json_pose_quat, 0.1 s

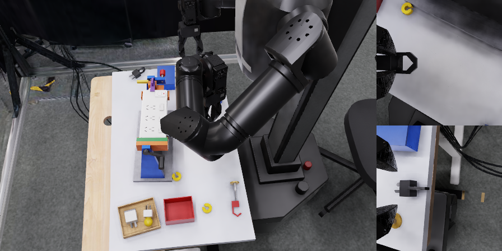R 196 -329 76, -2 25 -97, -99 -10 0, 49. L 174 70 172, 2 12 -99, -91 -41 -7, 22. Camera 312 724 1192, -5 -53 -85, -99 10 0
{"right": {"position": [0.196, -0.329, 0.076], "rotation": [0.087, -0.736, 0.665, 0.095], "gripper": 0.049}, "left": {"position": [0.174, 0.070, 0.172], "rotation": [0.054, -0.839, 0.541, 0.022], "gripper": 0.022}}

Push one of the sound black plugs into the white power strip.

{"right": {"rotation": [0.086, -0.735, 0.666, 0.095], "gripper": 0.050}, "left": {"position": [0.206, 0.111, 0.216], "rotation": [0.061, -0.865, 0.494, -0.057], "gripper": 0.009}}
